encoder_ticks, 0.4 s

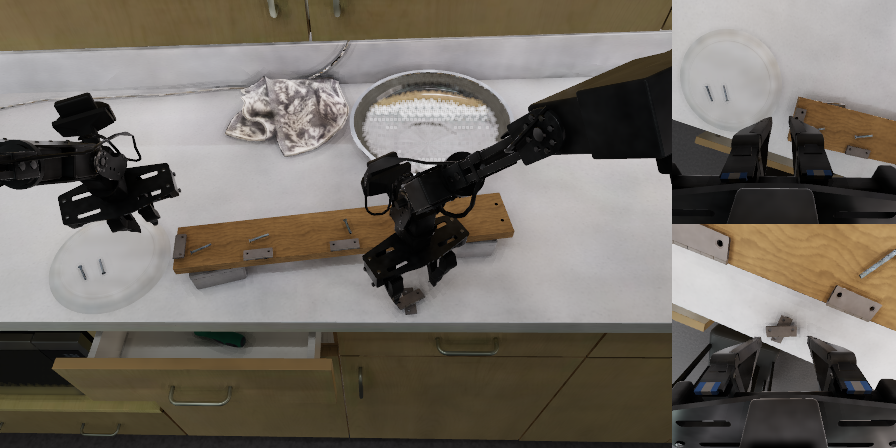R joints 22 42 15 1 34 -1, 379 -147 39, 0 0 -100, 35 -94 0, 62. L joints -6 34 8 8 28 -25, 506 245 124, 35 2 -94, 20 -98 5, 21. Camera -6 -18 715, 61 -3 -79, -13 -99 -6
2298,2523,2214,2057,2431,2037,62,1977,2431,2138,2143,2361,1762,21

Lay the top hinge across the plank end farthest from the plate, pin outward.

2302,2553,2203,2063,2414,2035,63,2053,2439,2150,2170,2362,1737,27
